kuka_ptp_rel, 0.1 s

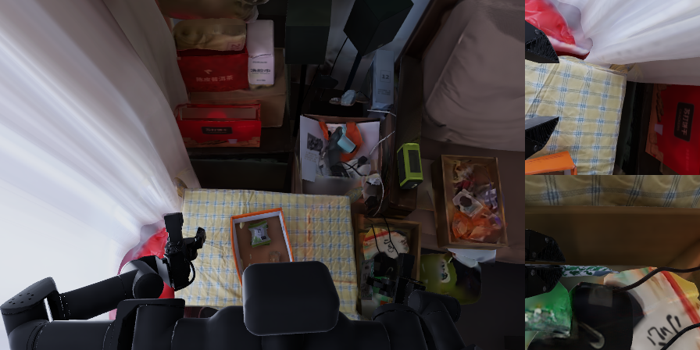R joints 22 -42 10 -79 -57 34 10, 209 -372 -111, 29 30 -91, -10 -93 -34, 7. L joints 1 78 -51 -136 89 -1 57, 308 269 138, 56 4 -82, 16 -99 6, 64. Camera 36 45 1410, 35 0 -94, 4 -100 1

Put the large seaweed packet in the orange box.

R: PTP_REL {A1 2.13, A2 -1.56, A3 -1.77, A4 -2.93, A5 -1.78, A6 0.88, A7 -0.92}
R: GRIP(0.0)
L: GRIP(65.3)
